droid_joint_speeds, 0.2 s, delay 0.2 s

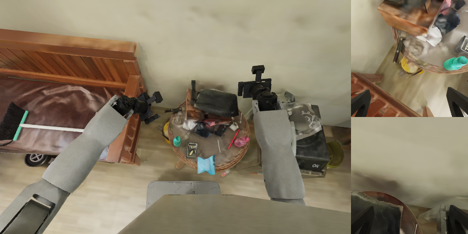R joints 5 -10 0 97 0 -39 0, 608 -294 392, 80 -8 -60, 2 -99 16, 89. L joints 3 37 -30 -95 -7 31 43, 502 161 325, 31 -47 -83, -90 -42 -10, 89. Torso joints -240. Base. Head 0 68. Camera 159 60 1092, 37 0 -93, 0 -100 0

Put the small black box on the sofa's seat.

[0.00, 0.00, 0.00, 0.00, 0.00, 0.00, 0.00, 0.00, 0.27, 0.04, -0.38, 0.09, -0.25, -0.27, 0.34, 0.01, 0.000, 0.000, 0.000, 0.00, 0.00, 0.00]
